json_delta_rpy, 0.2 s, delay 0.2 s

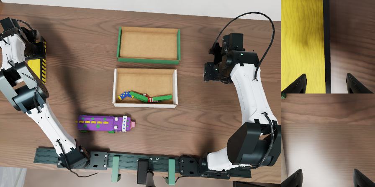R 360 -252 153, 24 1 -97, 3 -100 0, 56. L 450 513 55, 26 5 -96, 19 -98 0, 46. Camera 10 23 925, 31 1 -95, 6 -100 1

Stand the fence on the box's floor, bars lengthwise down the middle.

{"right": {"grip": 0.62}, "left": {"position": {"x": -0.4, "y": -0.1, "z": 0.3}, "grip": 0.51}}
